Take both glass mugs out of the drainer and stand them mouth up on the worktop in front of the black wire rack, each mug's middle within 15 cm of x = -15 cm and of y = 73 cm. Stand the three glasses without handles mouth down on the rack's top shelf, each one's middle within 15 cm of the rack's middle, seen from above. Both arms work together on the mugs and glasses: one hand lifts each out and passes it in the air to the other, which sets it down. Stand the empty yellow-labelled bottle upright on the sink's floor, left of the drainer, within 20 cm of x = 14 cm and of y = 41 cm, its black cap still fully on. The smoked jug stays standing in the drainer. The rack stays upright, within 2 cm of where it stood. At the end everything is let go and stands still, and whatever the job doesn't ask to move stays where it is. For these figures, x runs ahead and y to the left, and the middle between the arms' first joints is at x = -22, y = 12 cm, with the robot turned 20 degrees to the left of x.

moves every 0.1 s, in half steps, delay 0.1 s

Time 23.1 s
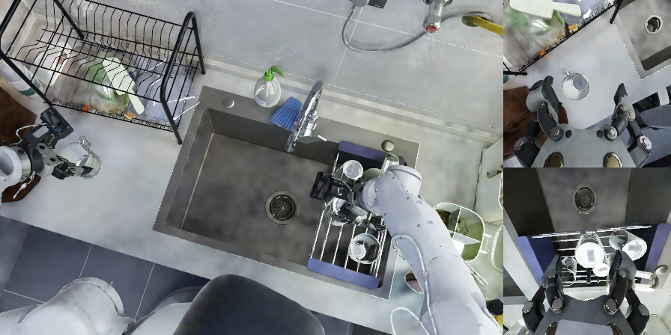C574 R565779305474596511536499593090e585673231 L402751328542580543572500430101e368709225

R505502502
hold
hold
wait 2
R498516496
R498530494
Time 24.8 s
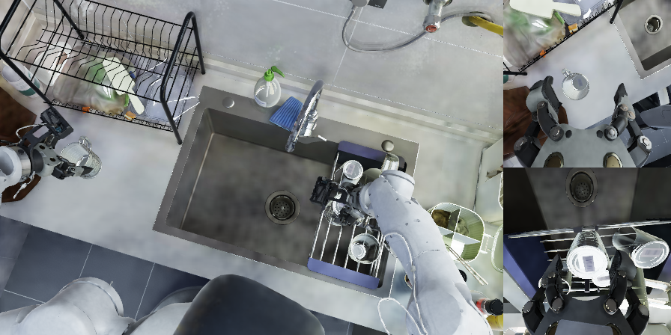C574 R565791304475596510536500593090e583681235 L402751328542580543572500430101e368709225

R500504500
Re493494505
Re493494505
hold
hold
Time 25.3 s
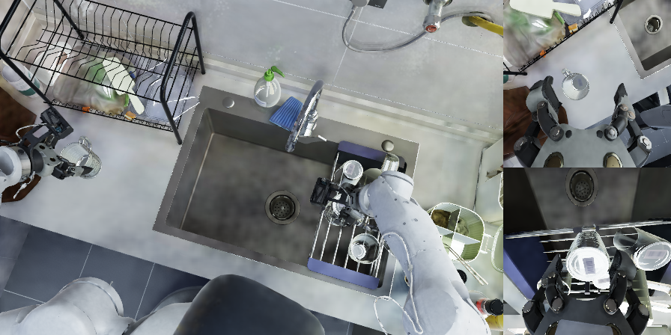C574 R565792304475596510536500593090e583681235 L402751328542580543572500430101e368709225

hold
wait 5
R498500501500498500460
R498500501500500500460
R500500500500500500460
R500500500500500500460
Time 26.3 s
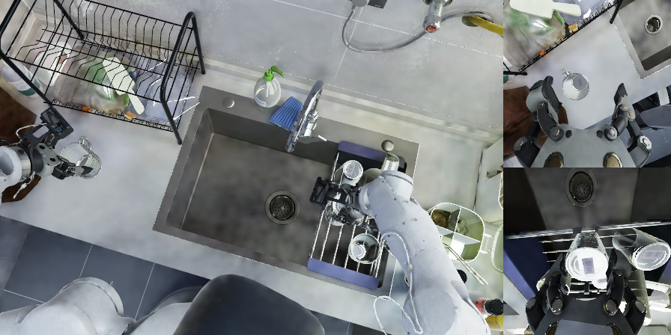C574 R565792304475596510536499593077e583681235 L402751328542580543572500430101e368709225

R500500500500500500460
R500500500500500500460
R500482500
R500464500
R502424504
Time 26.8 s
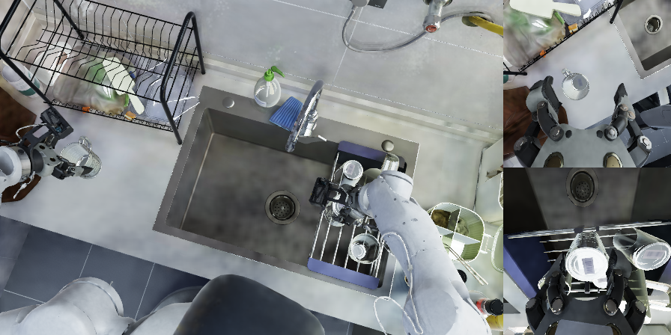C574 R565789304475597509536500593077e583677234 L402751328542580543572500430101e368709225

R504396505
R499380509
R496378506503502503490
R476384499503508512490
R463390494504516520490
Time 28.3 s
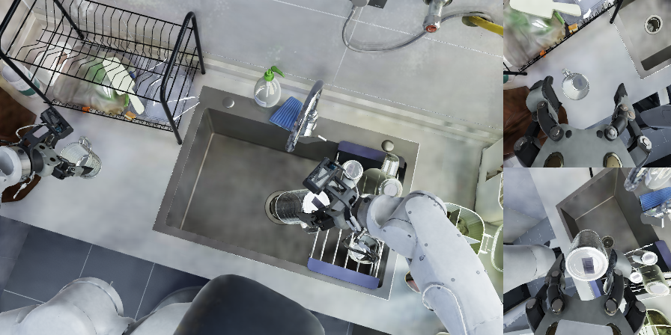C574 R531728294435569532564528571077e591648206 L402751328542580543572500430101e368709225

R435424480502520532490
R436424481503522533490
R436424481505522533490
R435426480505522533490
R442434481503518529490
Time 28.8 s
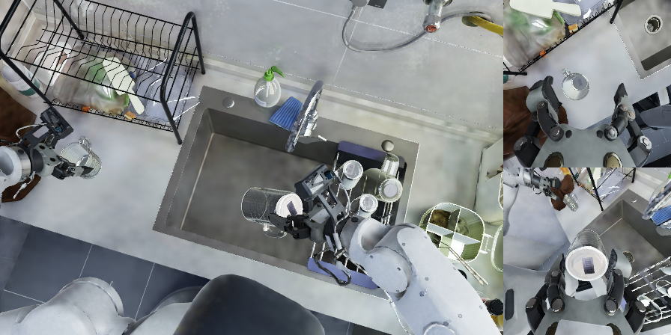C574 R515711290427549547568545558077e594645196 L402751328542580543572500430101e368709225

R448442480502514525490
R472464490502508514490
R490482496
R499492503
R499492503
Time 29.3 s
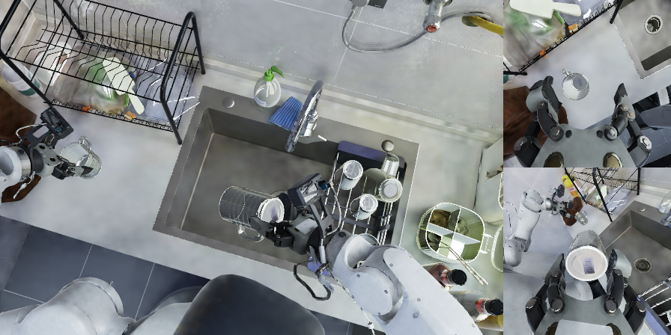C574 R509704288425541552566552554077e595645192 L402751328542580543572500430101e368709225

R499494503
R501496502
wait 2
L509504496498500496500e500502500
L534514488495502487500e503508497
L568524476490502472500e508518494
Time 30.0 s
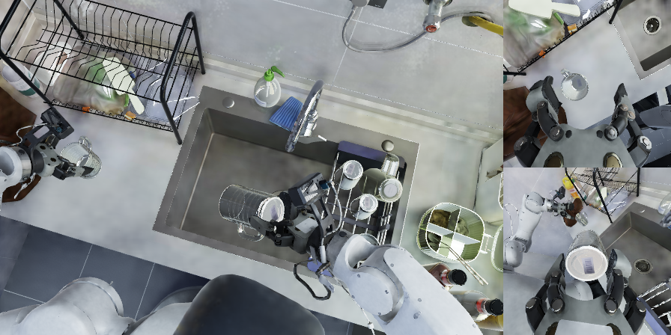C574 R509704288425541552566552554077e595645192 L404752327545579542571497430101e368711224

L599530463484502457500e513530490
L625528452479502444500e519538488
L649516446476502432500e522544486
L662500441471500425500e529548486
L667480439466500419500e533554486
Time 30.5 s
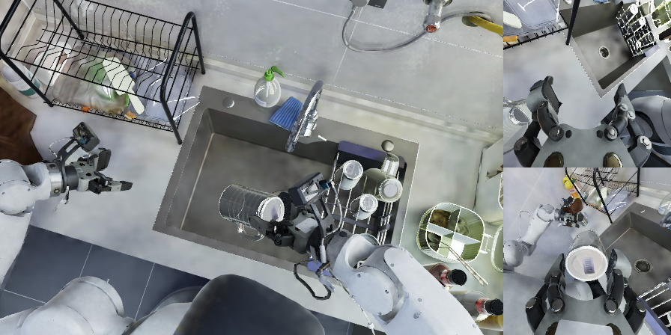C574 R509704288425541552566552554077e595645192 L437756315580552529556449435101e373719221

L668458440462500414500e538556488
L659440444459500413500e542558491
L643424449457502414500e546556491
L625414456454504415500e548554495
L607410466453506420500e549552497
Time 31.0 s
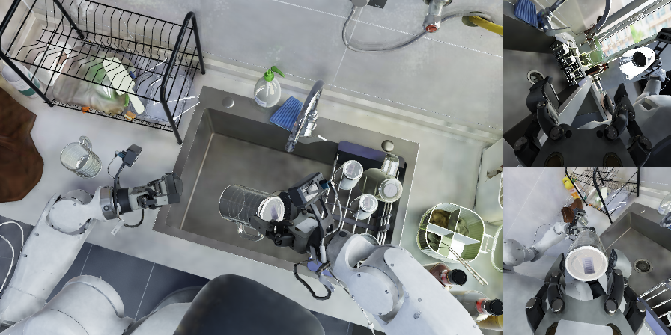C574 R509704288425541552566552554077e595645192 L474738303597489521497407465101e383732219

L590414471455508428500e548546500
L572422476456510436500e546540500
L559434482460510445500e539534501
L546448485469510457500e533526501
L532462489476508469500e527520502
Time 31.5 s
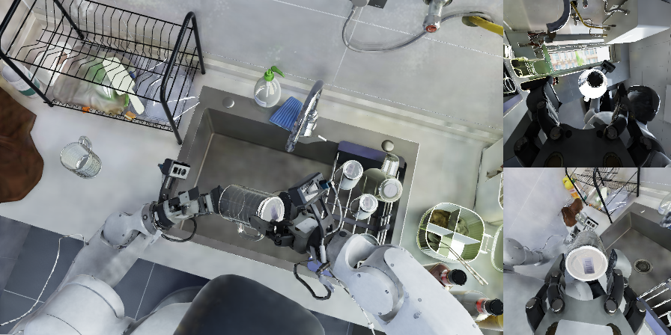C574 R509704288425541552566552554077e595645192 L491719298582449527447415501101e392741218

L519476494486506482500e516512502
L509488496494502492500e507506501
L503496501
hold
hold
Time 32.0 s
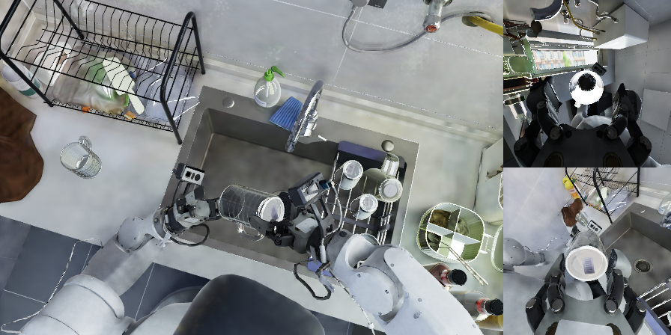C574 R509704288425541552566552554077e595645192 L493717297578444528440420508101e395743218

hold
L511490495500500500511
L520484491500500500511
L529476486502502499507
L532474484
L527476487
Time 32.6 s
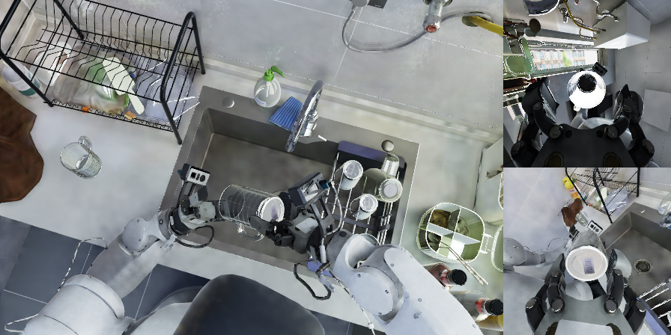C574 R509704288425541552566552554077e595645192 L498713295578444528440420508111e397744218

L520482490
L511490495500500500460
L504496498500500500460
L502498499500500500460
L499498498500500500460
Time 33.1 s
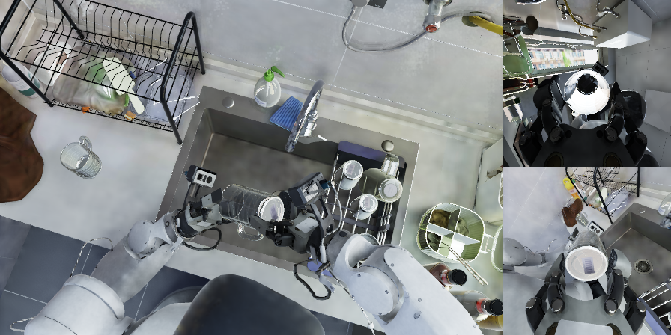C574 R509703288425540552566552554077e595645192 L500711294578444528440420508083e398745218

L499498498500500500460
L501498497500500500460
hold
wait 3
R500502500499500498514
R500502500499500498515
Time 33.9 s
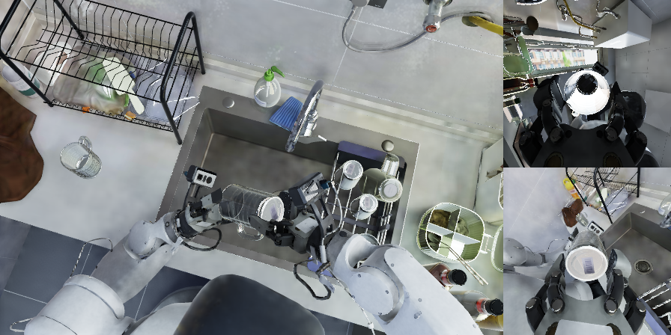C574 R509703288425540552566552554077e595645192 L500711294578444529440420508083e398745218

R500502500500500500513
hold
hold
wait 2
R518486490
R536472483
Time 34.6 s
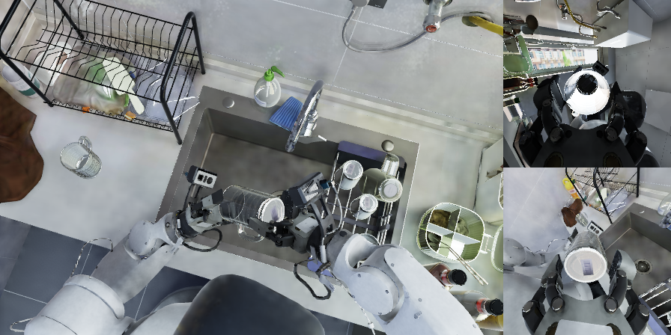C574 R509703288425541552566552554090e595645191 L501710294578444528440420508083e398745218

R558452478
R567442474
R547458487
R520480502
R503498501
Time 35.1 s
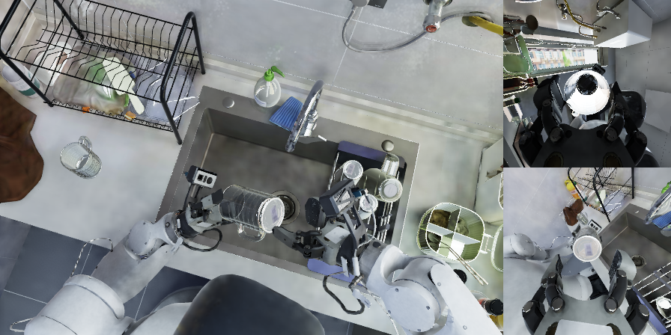C574 R520694283425541552566552554090e599647179 L501711294578444528440420508083e398745218

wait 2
L498502501506500504490e497500503
L490510498518498512490e492496506
L484522494537496526490e480490510
L476538490552496541490e471484514
L467560494564498554490e464480517
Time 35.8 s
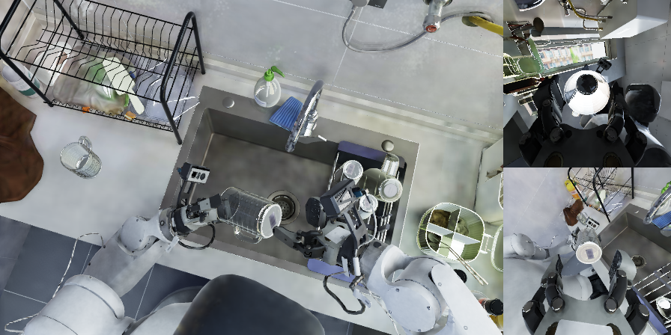C574 R520694283425540552566552554090e599647179 L499714292584450520451413491083e395743219

L453582502573498565490e460476519
L436604518575500575490e457472522
L411620535573502586490e455468523
L382626556571502592490e456464525
L352616577565500594490e458462524
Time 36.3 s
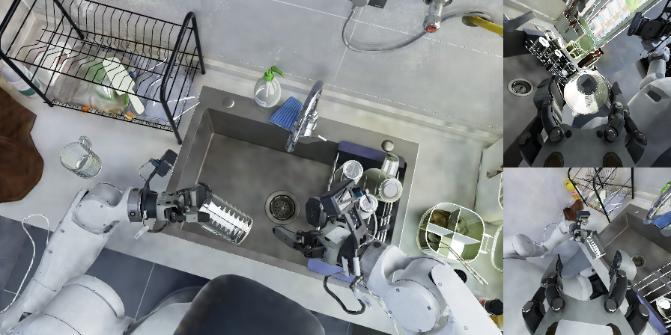C574 R520694283425540552566552554090e599647179 L480744296599516501512430430083e385736225

L330596591557498595490e461464525
L315564597549494590490e466464523
L320532593540492581490e472468521
L338510579532492567490e477472518
L373494560523492549490e484478513
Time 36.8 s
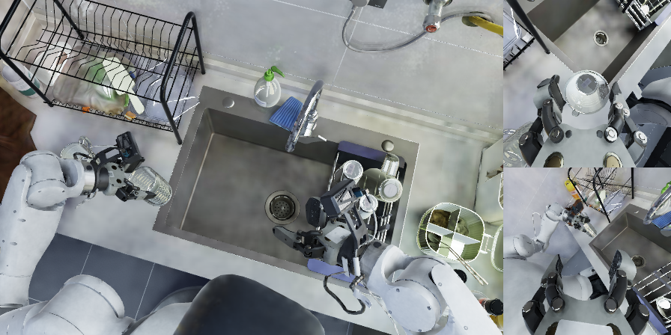C574 R520694283425540552566552554090e599647179 L436761317561576524548489413083e377729230

L421490535512494530490e490486508
L469494515505496513490e495494504
L492498506
hold
hold
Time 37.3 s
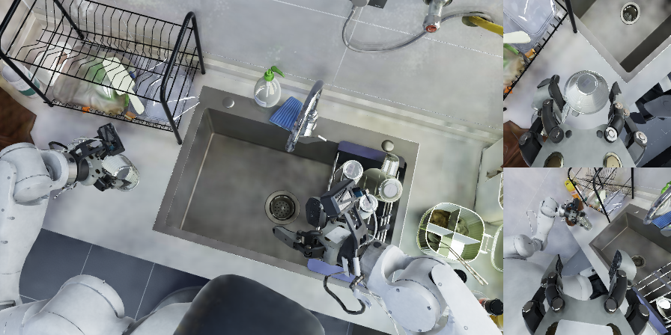C574 R520694283425540552566552554090e599647179 L426760322550582529551500414083e376727231

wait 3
L499516503e506508498
L499548503e518524490
L503558497e523530488
L505532496e514518492
L504506500
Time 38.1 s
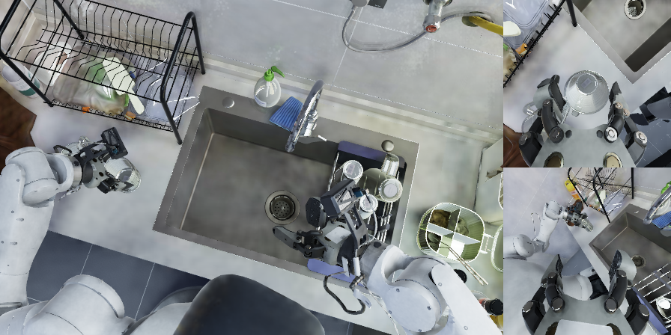C574 R520694283425540552566552554090e599647179 L426768322549582530551500414083e378730229

hold
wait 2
L502504499
L502508499
L500510500e481474497
L500508500e473462498
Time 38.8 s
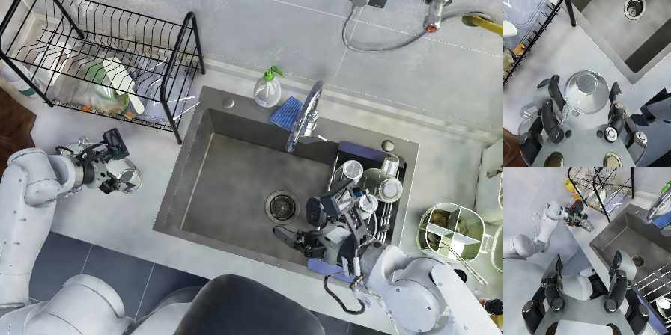C574 R520694283425540552566552554090e599647179 L427768322551581531551500414083e378729229

L494512496
L496512495
L497510499e488482498
L499510498e485478500
L497512497
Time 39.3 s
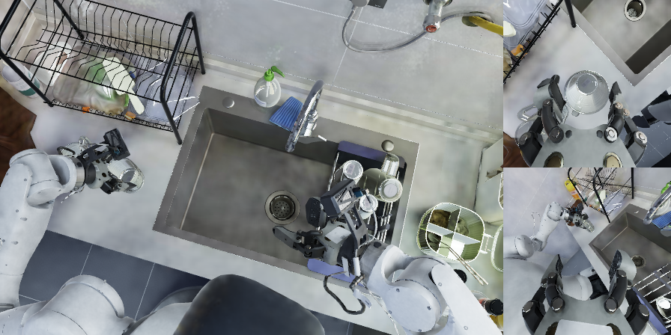C574 R520694283425540552566552554090e599647179 L427770322550581530551500414083e375725229

L496514495
L500500500500500500490
hold
hold
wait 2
L500502500500500500520
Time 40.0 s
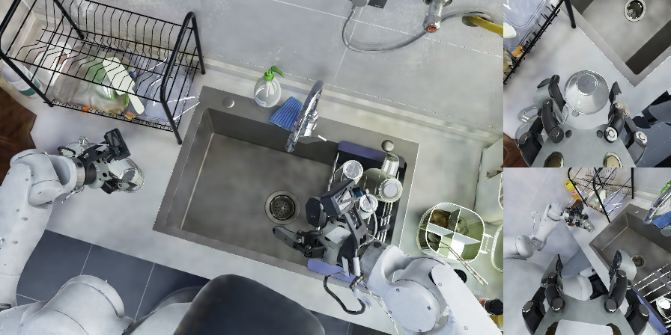C574 R520694283425540552566552554090e599647179 L427770322551581531551500414083e374723229

L500502500500500500520
L500502500500500500517
hold
hold
hold
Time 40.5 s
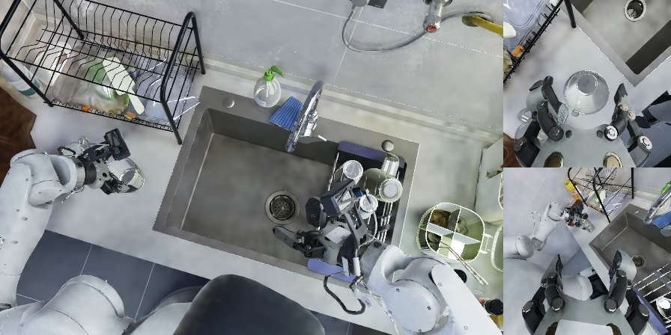C574 R520694283425540552566552554090e599647179 L427770323551581530551501414101e373723229

hold
L497482499
L494462496
L497434493
L504416488
L530424483e474450505
L552442478e477454507
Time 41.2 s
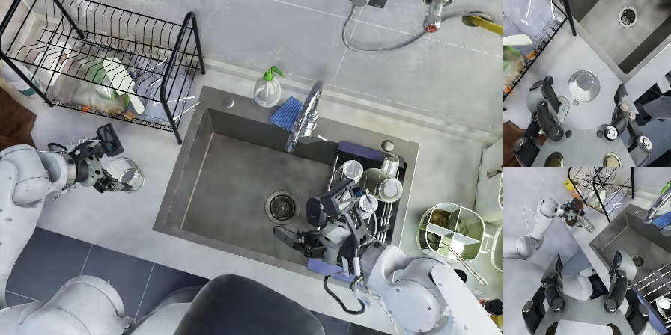C574 R520694283425540552566552554090e599647179 L429755321551580531552500415101e371718229

L537474480
L511492491
hold
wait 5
R509512505498500496500e498498505
R527550519496502486500e496496521
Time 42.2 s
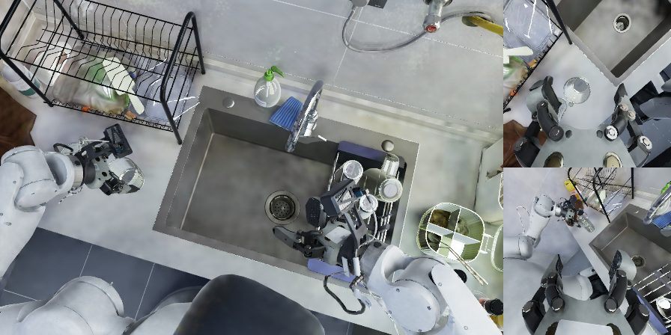C574 R520694283425541552566552554090e598647180 L433751318551581531551501414101e368713230

R553604532492504475500e493494544
R576654537485504465500e489496567
R598692533483502455500e484500585
R613716516480496448500e480506597
R622726492476488443500e474514604
